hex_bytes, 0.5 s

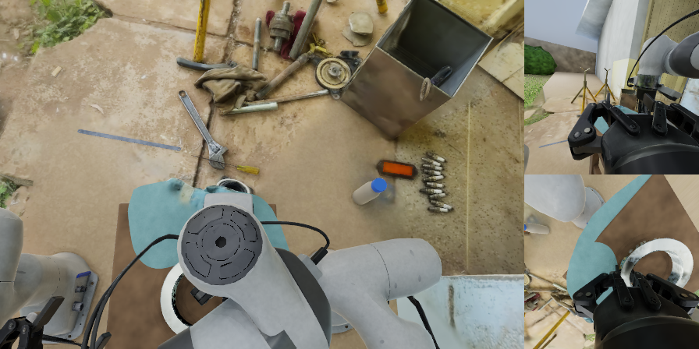R 5 644 14, 3 100 -5, -72 -1 -69, 24. L -176 479 -46, 52 -11 85, 84 -11 -53, 75. Camera 1016, 9 95 29, 100 -10 0

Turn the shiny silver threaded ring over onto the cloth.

8097F386C7FC7FA80D5037FE8058007FB7FA808252
